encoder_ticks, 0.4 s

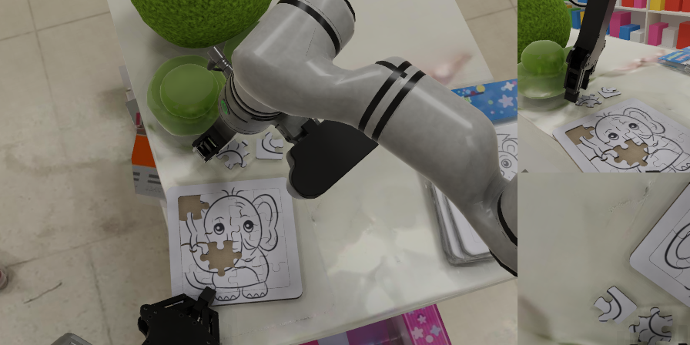R joints 96 104 -114 -21 -113 -74 9, 508 1 25, 28 14 -95, -44 90 0, 37. L joints 13 -108 107 116 115 45 -133, 344 66 13, 61 -65 -45, -73 -69 0, 0. Camera 125 79 839, 37 -12 -92, -30 -95 0
3137,3231,753,1809,760,1201,2151,37,2201,824,3266,3368,3354,2561,537,0

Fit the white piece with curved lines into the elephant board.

3133,3245,752,1825,758,1217,2144,37,2201,824,3266,3368,3354,2561,537,0
